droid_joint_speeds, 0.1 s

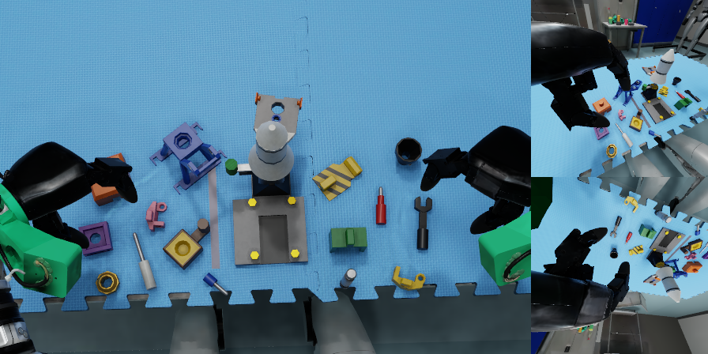R joints -25 -59 5 22 -5 -39 40, 285 -208 190, -15 34 -93, 67 72 16, 62, tips -5 46 136, -8 118 134, -43 38 56. L joints -39 50 -2 41 2 -49 -57, 299 201 189, -18 -33 -93, -61 78 -16, 63, tips 7 -50 136, 4 -120 137, -37 -38 67. Camera 79 29 1040, 29 -2 -96, -7 -100 0

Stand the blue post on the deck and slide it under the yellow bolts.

[0.00, 0.00, 0.00, 0.00, 0.00, 0.00, 0.00, 0.43, 0.000, 0.000, 0.000, 0.000, 0.000, 0.000, 0.000, 0.000, 0.000, 0.08, -0.02, -0.12, -0.84, 0.88, 0.35, 0.49, 0.67, 0.010, -0.062, -0.008, 0.015, 0.058, -0.008, 0.000, 0.000, 0.000]
